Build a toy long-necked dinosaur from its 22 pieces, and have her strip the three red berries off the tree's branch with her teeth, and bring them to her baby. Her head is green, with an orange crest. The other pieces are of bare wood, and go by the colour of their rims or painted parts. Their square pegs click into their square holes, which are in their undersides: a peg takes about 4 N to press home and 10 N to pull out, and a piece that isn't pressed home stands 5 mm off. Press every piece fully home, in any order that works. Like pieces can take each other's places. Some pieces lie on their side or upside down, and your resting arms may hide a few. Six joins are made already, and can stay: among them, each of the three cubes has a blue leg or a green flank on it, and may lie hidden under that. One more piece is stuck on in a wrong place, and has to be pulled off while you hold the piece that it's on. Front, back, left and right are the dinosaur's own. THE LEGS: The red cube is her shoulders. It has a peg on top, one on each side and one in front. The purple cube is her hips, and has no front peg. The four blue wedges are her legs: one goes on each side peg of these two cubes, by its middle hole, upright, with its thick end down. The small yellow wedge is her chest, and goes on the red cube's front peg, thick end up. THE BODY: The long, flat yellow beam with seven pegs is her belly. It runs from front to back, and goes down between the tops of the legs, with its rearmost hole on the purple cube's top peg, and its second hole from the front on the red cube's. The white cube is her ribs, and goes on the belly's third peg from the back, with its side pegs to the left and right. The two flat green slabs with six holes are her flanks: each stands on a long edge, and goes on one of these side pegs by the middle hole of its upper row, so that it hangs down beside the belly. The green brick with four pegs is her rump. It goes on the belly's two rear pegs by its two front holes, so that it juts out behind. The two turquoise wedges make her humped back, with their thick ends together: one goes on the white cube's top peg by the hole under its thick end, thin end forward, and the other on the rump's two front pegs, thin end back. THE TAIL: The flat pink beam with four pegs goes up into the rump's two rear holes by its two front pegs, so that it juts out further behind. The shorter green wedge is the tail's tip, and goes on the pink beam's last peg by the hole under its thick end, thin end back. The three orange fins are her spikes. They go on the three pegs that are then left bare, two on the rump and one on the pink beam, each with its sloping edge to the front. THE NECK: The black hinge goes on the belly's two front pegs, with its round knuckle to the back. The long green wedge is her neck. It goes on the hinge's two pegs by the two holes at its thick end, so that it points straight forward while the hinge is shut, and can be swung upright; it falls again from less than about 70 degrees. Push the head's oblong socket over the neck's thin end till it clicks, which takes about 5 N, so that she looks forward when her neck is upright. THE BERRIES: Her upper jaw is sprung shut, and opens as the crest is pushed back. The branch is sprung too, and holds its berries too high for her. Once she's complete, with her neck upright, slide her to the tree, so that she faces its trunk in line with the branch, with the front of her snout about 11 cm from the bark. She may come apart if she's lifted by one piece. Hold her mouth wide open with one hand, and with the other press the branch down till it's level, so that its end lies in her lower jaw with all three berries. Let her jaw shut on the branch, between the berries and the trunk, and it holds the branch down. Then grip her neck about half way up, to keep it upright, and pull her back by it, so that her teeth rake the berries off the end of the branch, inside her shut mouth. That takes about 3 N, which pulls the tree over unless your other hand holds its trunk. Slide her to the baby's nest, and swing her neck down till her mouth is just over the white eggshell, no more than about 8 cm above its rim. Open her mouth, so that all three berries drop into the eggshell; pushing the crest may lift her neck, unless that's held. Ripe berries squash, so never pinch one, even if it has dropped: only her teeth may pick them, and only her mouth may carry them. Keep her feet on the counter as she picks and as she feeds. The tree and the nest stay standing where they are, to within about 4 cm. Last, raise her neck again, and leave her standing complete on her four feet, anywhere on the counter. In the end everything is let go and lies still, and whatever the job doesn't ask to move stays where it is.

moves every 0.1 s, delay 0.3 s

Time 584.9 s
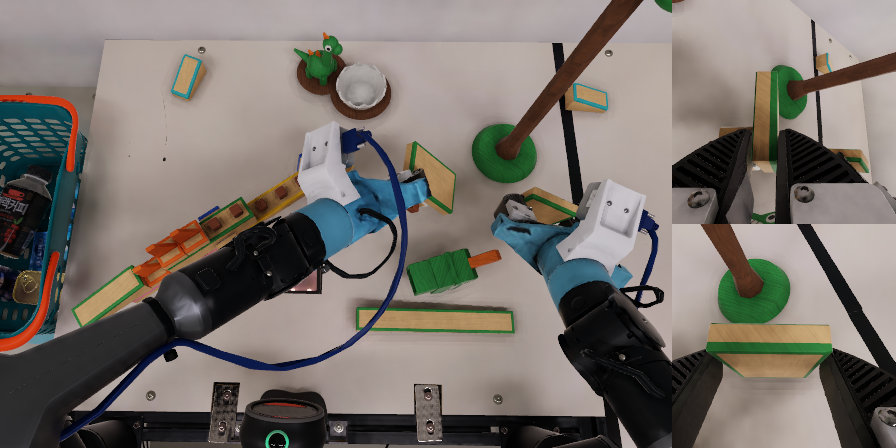C573 R566650300510571569593518468063 L527644308561560551571430497015

R495489506505497500490 L500494499
R496490506504497500490 L500493499
R495490506504497500490 L500493499
R495490506504496500490 L500493499
R495490506504497500490 L500495499
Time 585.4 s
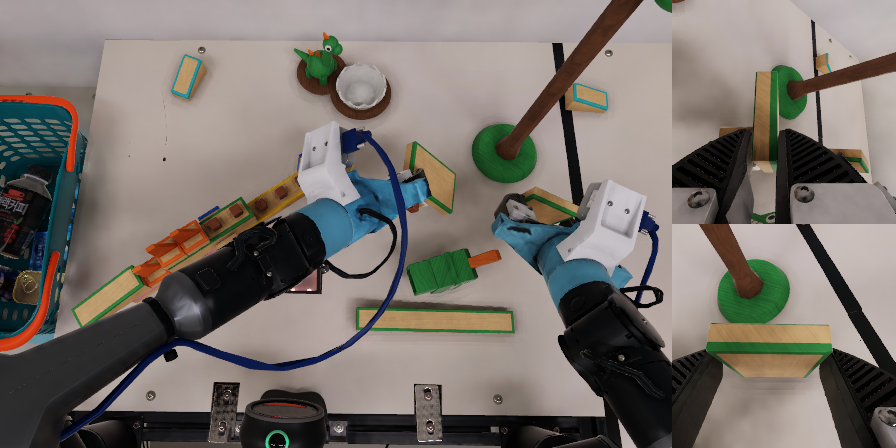C573 R567650300510571570593518468063 L527644308561560551571430497015

R495490506504496500490 L500499500500500500490
R494490506504497501490 L500501500
R495490506504497500490
R494490506504497500490
R495490506504497501490
